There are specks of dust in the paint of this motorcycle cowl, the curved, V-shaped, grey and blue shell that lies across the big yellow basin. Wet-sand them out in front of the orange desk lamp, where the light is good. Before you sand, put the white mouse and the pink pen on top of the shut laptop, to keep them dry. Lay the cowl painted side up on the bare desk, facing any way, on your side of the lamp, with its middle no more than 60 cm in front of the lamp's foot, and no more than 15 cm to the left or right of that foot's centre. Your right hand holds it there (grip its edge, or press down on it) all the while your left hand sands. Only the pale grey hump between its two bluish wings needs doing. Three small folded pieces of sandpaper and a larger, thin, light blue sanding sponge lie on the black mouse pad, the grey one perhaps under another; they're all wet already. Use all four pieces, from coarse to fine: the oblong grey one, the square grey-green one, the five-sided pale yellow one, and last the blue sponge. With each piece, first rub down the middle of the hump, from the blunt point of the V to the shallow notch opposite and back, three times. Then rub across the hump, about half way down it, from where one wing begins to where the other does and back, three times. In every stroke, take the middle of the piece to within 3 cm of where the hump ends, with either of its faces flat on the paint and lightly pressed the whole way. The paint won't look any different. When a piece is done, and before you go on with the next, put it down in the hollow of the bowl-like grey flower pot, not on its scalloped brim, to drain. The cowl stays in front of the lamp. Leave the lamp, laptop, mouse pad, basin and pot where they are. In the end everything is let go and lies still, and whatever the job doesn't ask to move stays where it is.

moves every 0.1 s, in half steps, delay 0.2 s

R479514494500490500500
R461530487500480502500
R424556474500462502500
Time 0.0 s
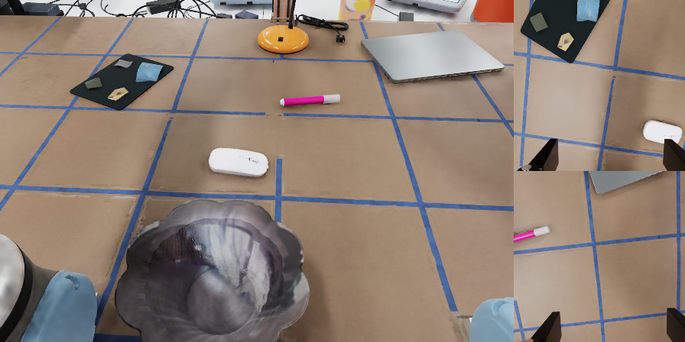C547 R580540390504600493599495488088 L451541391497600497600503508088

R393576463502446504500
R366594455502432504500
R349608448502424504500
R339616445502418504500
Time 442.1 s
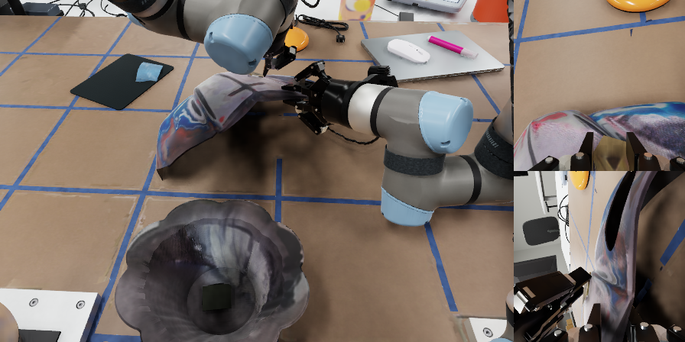C547 R517599390439534571513593466022 L503599411489585551598518492030

R500504498 L479490484509504489490
R500504498 L483492485507504489490
R500504498 L481492484509504489490
R500504498 L481492484509502487490
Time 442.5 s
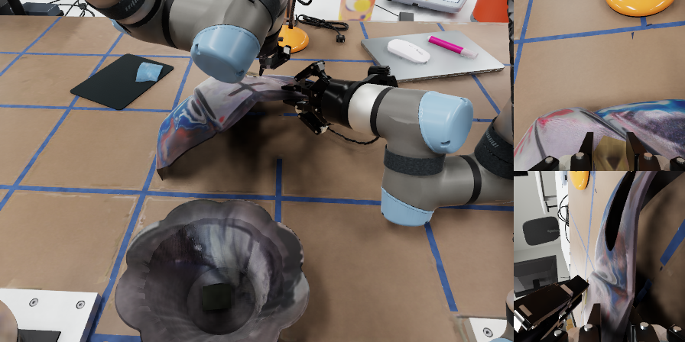C547 R517599390439534571513593466022 L501598409493584554599514492030

R500504498 L485496487507502491490
R500504498 L483496485509502489490
R500504498 L481496486509502489490
R500504498 L479496484511504487490
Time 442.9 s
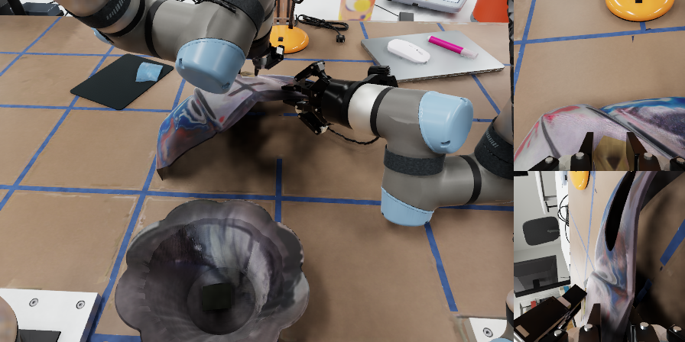C547 R517599390439534571513593466022 L499597408498582557599509491030

R502504498 L476494482511504485490
R500504498 L478494482511504485490
R500504498 L479496484511504483490
R500504498 L481496484511502485490
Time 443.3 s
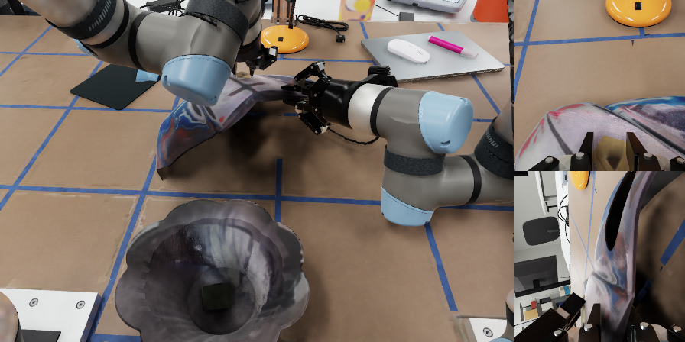C547 R517599390439534571513593466022 L497596406503579561599504490030

R500504498 L481498486511502485490
R500504498 L481498486511502485490
R502504498 L483500485511502485490
R502504498 L483502485511502485490
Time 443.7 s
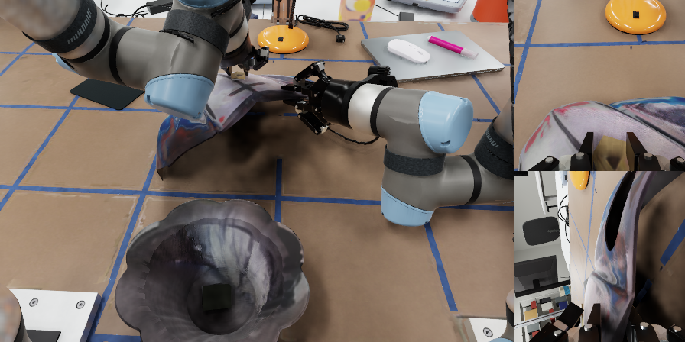C547 R517599390439534571513593466022 L494595404509576565599498489030

R502504498 L483502485509504485490
R502504498 L483502485509504485490
R500504498 L483504487509504485490
R500504498 L483504487511502485490
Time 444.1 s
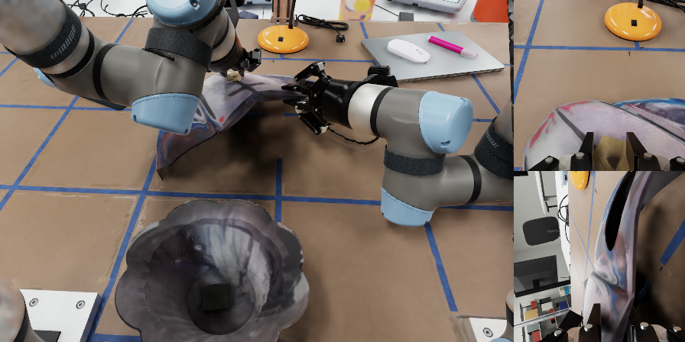C547 R517599390439534571513593466022 L492595403514572568599492488030

R500504498 L483506487511502485490
R500504498 L483506487511502485490
R502504498 L483506487509502487490
R500504498 L483506485509502487490
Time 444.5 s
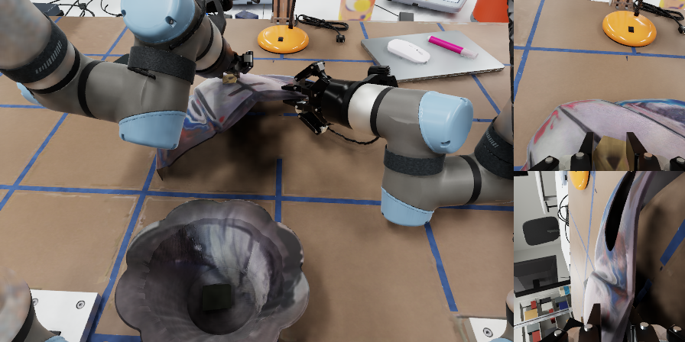C547 R517599390439534571513593466022 L490595401520568571598486486030

R500504498 L481508486509502487490
R500504498 L479508486507502487490
R500504498 L477508484507502487490
R502504498 L476508482507502489490
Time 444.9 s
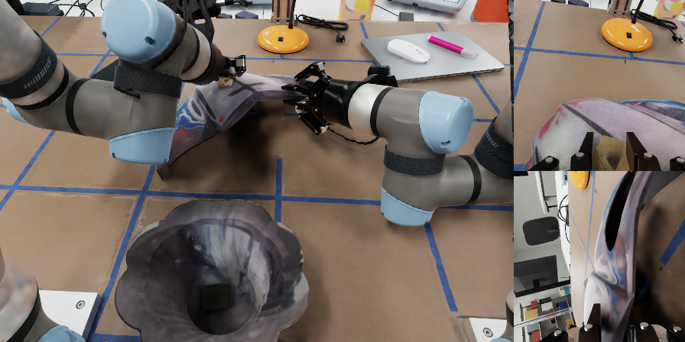C547 R517599390439534571513593466022 L488595400524563574597481485030

R502504498 L474510482505502490490
R500504498 L479508484503502494490
R500504498 L479510484503502494490
R500504498 L479510486
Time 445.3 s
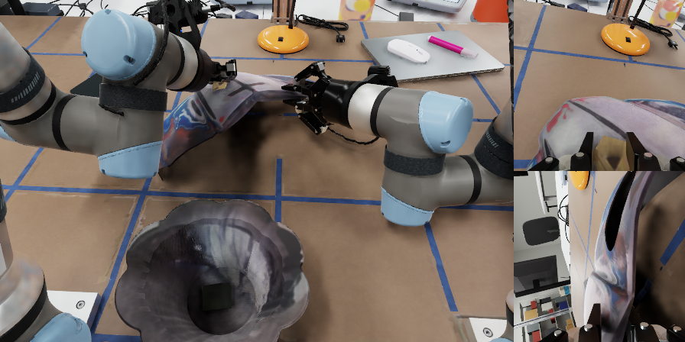C547 R517599390439534571513593466022 L485595398528559576596477483030

R500504498 L481510486502502496490
R500504498 L481510486
R502504498 L481510486502502496490
R502504498 L483512485
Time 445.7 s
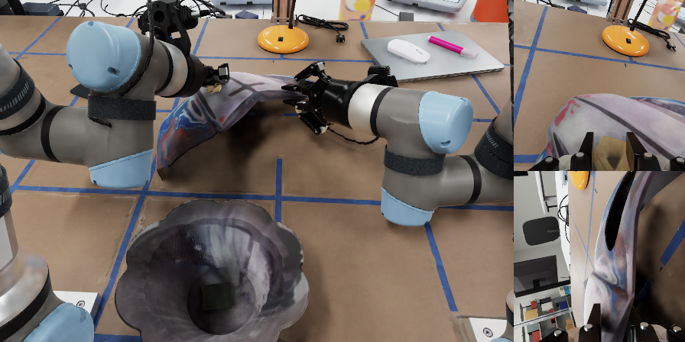C547 R517599390439534571513593466022 L483596396530558576595475482030

R502504498 L483512487
R500504498 L485512489
R500504498 L487510491
R500504498 L487510491498500498490
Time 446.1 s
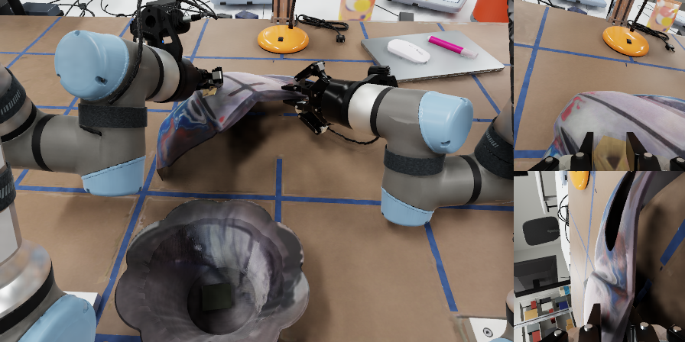C547 R517599390439534571513593466022 L481596395531556577595474481030

R502504498 L489510491
R500504498 L489510493
R500504498 L491510493
R502504498 L491510493
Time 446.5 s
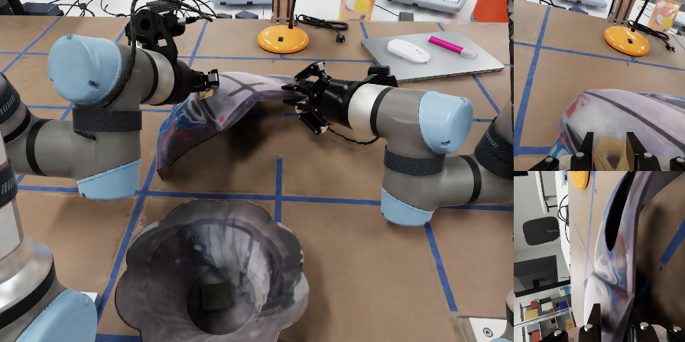C547 R517599390439534571513593466022 L479597394531556577594473481030

R500504498 L491508493
R500504498 L494508495
R500504498 L494508495
R500504498 L494508495498500498490
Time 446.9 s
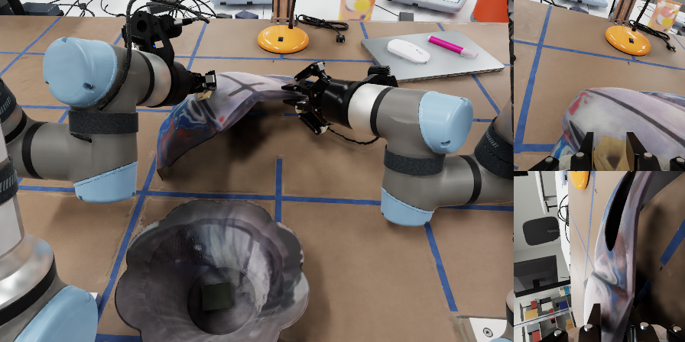C547 R517599390439534571513593466022 L478597393532556577594472481030

R502504498 L494508495
R502504498 L494508495
R500504498 L494508495
R502504498 L494508495
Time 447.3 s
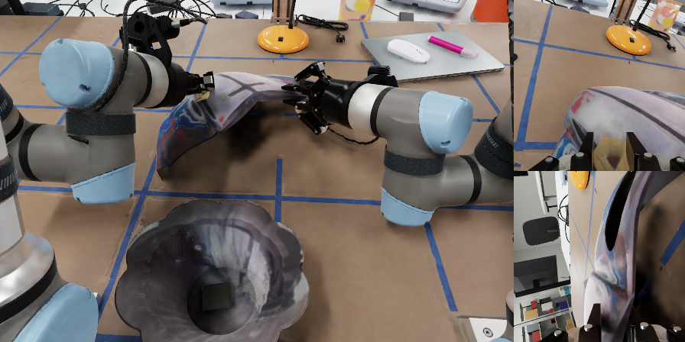C547 R517599390439534571513593466022 L477597393532556577594472481030

R500504498 L494508495
R502504498 L496508496
R500504498 L496506496
R500504498 L498506498
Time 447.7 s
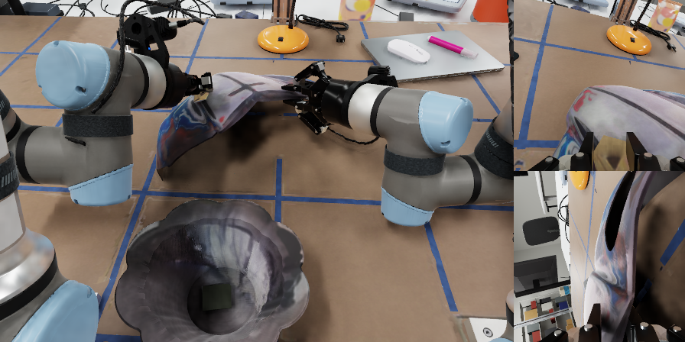C547 R517599390439534571513593466022 L477597392532556577594471481030

R502504498 L498506498
R502504498 L500506498
R500504498 L500506498
R500504498 L500506498
R500504498 L500506498
R502504498 L500506498
R500504498 L500506498
R500504498 L500506498
R502504498 L500506498
R500504498 L500506498
R500504498 L502504502
R500504498 L504502504
R500504498 L508500505
R500504498 L511500507
R502504498 L515498509
R502504498 L517498511498500502490
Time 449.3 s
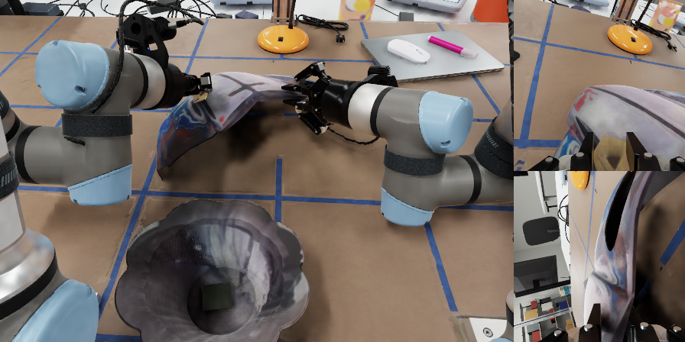C547 R517599390439534571513593466022 L477597392532556577594472482030

R500504498 L519498510
R500504498 L521498512
R500504498 L521496512498500504490
R500504498 L523496514
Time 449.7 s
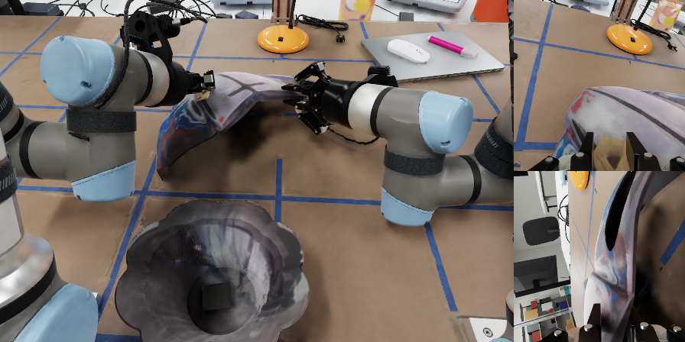C547 R517599390439534571513593466022 L478597393531556576594472482030

R500504498 L527498516
R500504498 L527500516
R502504498 L525500514498500504490
R500504498 L523502512
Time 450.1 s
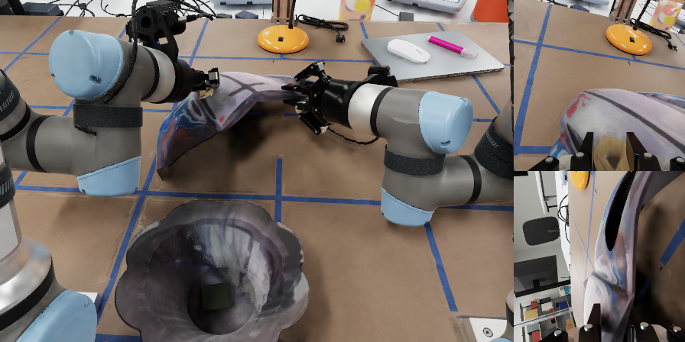C547 R517599390439534571513593466022 L480597395531557576595473482030

R500504498 L521502510
R500504498 L519502510496500504490
R500504498 L523500512496500504490
R500504498 L523500512497500506490
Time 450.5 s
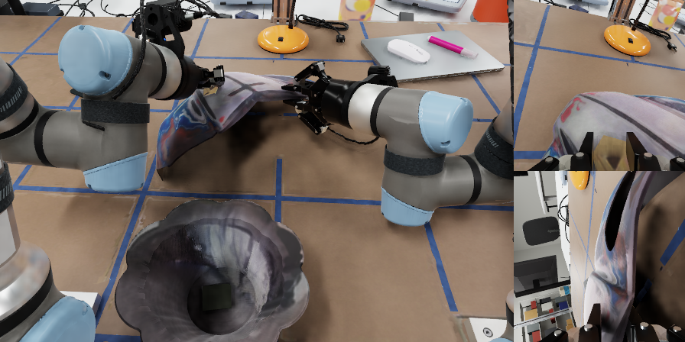C547 R517599390439534571513593466022 L481596396530557576595474483030

R502504498 L521500510496500504490
R502504498 L521502510497500506490
R500504498 L521504510494500504490
R500504498 L521502508495500506490
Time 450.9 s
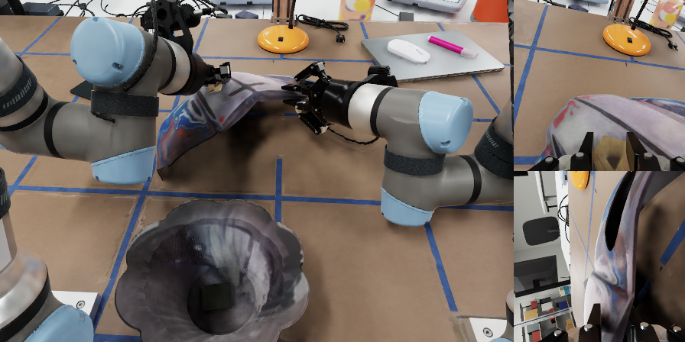C547 R517599390439534571513593466022 L484596397528559576596476483030

R500504498 L523502510495500506490
R502504498 L523502510493500509490
R500504498 L523502510493500509490
R500504498 L523502510491500511490
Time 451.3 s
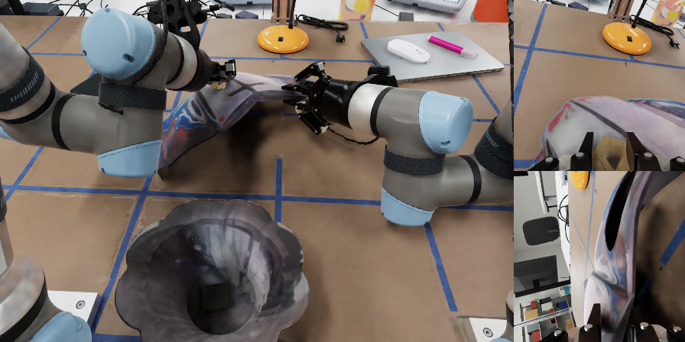C547 R517599390439534571513593466022 L485596399527561575596477484030

R502504498 L523502510491500511490
R500504498 L521502510489500513490
R500504498 L523502512489500515490
R500504498 L527502516486498519490
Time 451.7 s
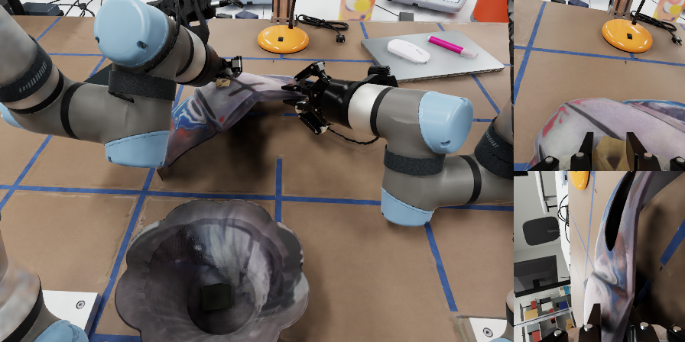C547 R517599390439534571513593466022 L487595400525563574597480485030

R502504498 L527504514486498519490
R500504498 L525504512487498517490
R500504498 L527504514484498519490
R502504498 L532504517482496524490
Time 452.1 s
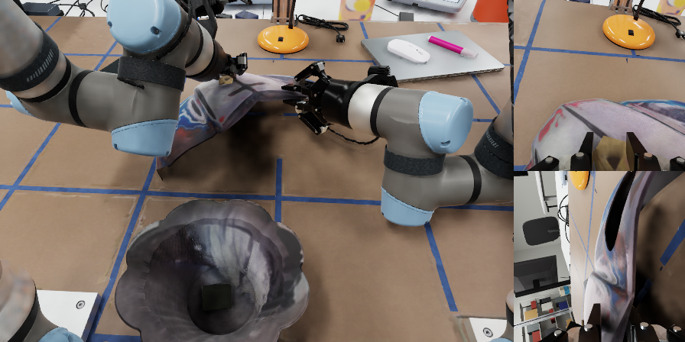C547 R517599390439534571513593466022 L489595401522566572597483485030

R500504498 L531504515482498524490
R500504498 L536506517480496528490
R502504498 L533506515482498526490
R500504498 L527506512484498521490
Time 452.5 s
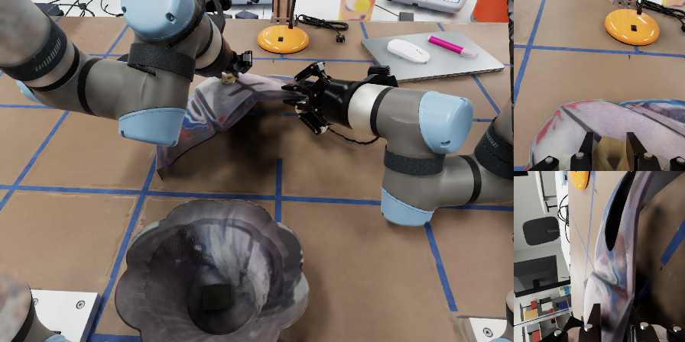C547 R517599390439534571513593466022 L490595402517570569599488487031

R500504498 L525506512486498519490
R500504498 L523508512487498517490
R500504498 L523508514487498517490
R500504498 L523510516487498517490
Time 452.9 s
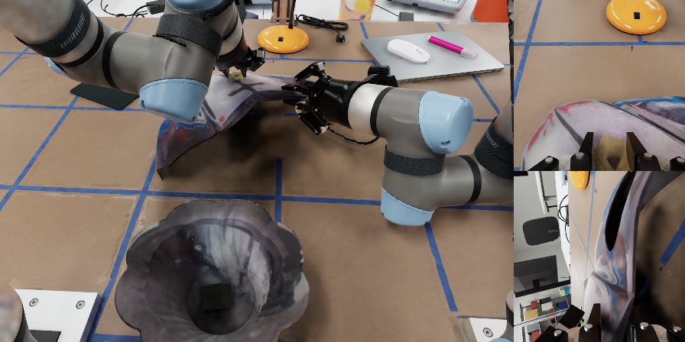C547 R517599390439534571513593466022 L494596404509576564599497489031

R500504498 L523510516485498517490
R500504498 L525512516485498517490
R502504498 L521512512489498513490
R502504498 L521512512491498513490
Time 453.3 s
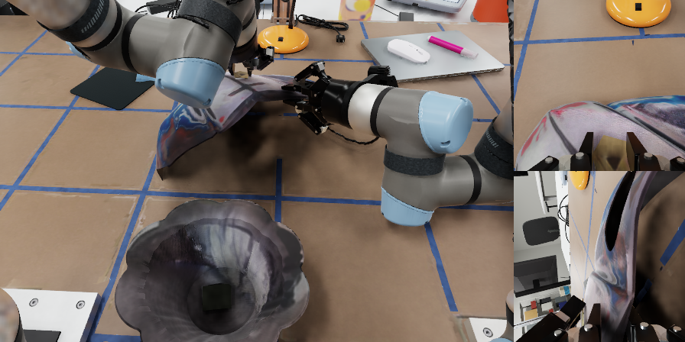C547 R517599390439534571513593466022 L496596406503580560599504490031

R500504498 L521514512491498511490
R500504498 L519514510493498511490
R500504498 L519514510493498509490
R502504498 L519514510493498509490
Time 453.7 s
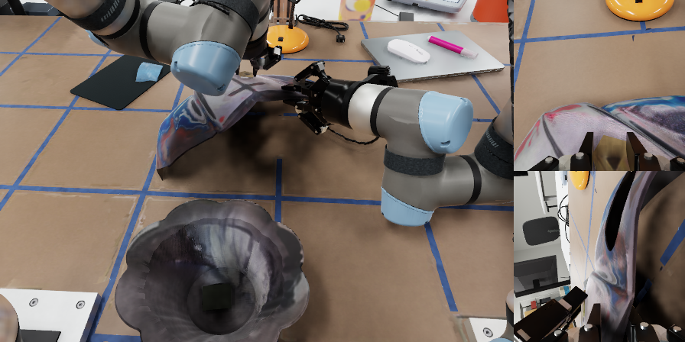C547 R517599390439534571513593466022 L499598408498582557599508491031

R500504498 L517514509493498509490
R500504498 L515514507493498509490
R500504498 L514514505493500507490
R500504498 L512512505493500507490
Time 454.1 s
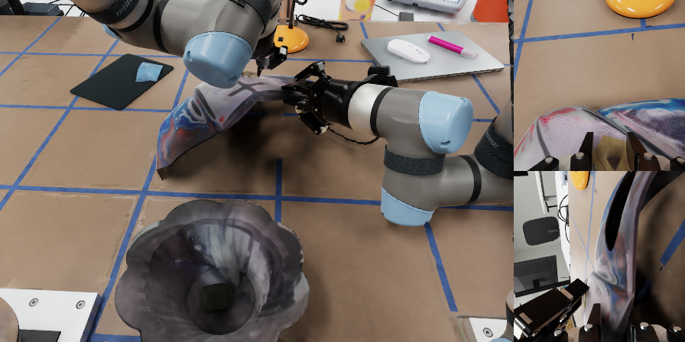C547 R517599390439534571513593466022 L501598409494584554599512492031

R500504498 L510512505495500506490
R500504498 L510510503494500504490
R500504498 L508510503494500504490
R502504498 L508510503494500504490
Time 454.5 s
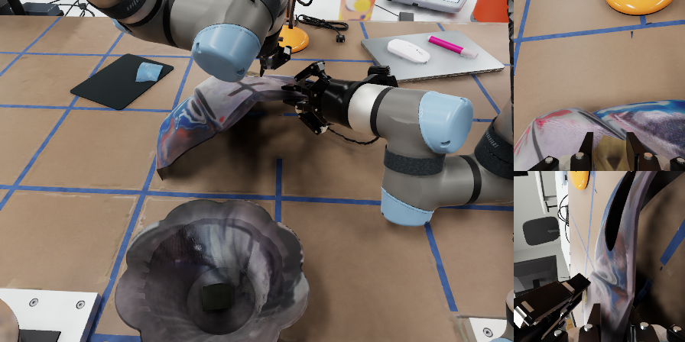C547 R517599390439534571513593466022 L502599410492585553599514492031

R502504498 L508508503496500504490
R502504498 L508508503
R500504498 L508508501496500504490
R500504498 L508508501
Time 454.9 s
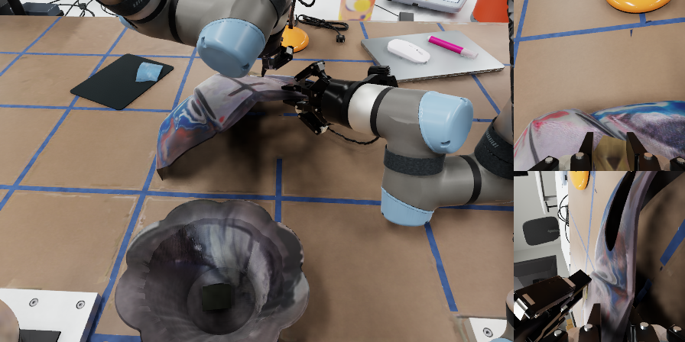C547 R517599390439534571513593466022 L503600411491585551598515492031

R500504498 L506508501
R500504498 L508510501496500502490
R500504498 L508510501
R500504498 L508510503496498502490
